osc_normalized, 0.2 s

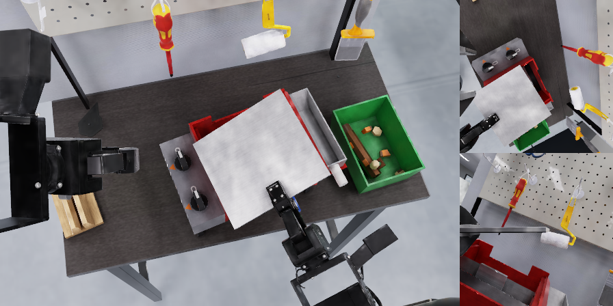R 361 -94 199, 98 21 3, 11 -39 -91, 5. L 389 127 417, 32 -44 -84, -38 -87 32, 39. Camera 142 44 953, 38 -10 -92, -25 -97 0

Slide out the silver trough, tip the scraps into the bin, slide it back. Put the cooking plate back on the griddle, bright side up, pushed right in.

[0.006, -0.028, -0.072, 0.200, 0.047, -0.030, 1.00, 0.005, -0.006, 0.011, -0.004, -0.008, 0.001, 0.24]
